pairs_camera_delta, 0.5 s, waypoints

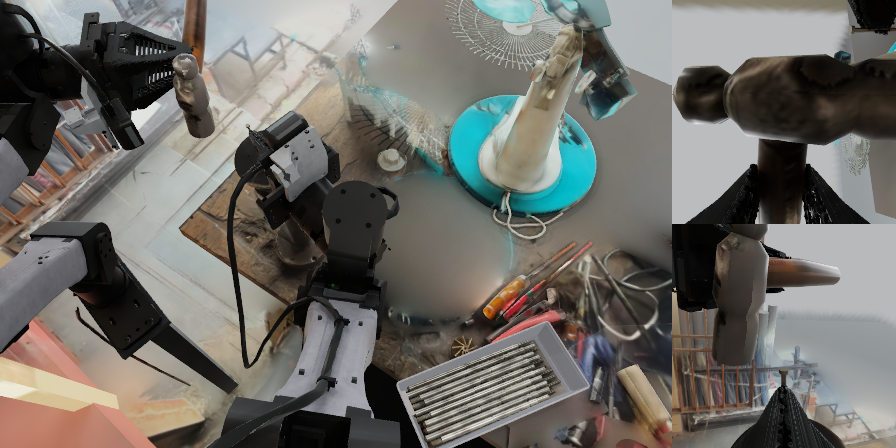R -91 -97 555, -64 -71 30, 77 -61 20, 1. L -171 -184 537, 99 -13 7, 0 47 88, 25. Camera 822, 0 -46 -89

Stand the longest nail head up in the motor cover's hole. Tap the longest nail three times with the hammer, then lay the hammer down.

R: position x=+5 y=+1 z=+4 rotation rx=-0.3 ry=+0.2 rz=+0.7 grip=-1 | L: position x=+0 y=-2 z=+0 rotation rx=-0.1 ry=-0.2 rz=-0.5 grip=-25
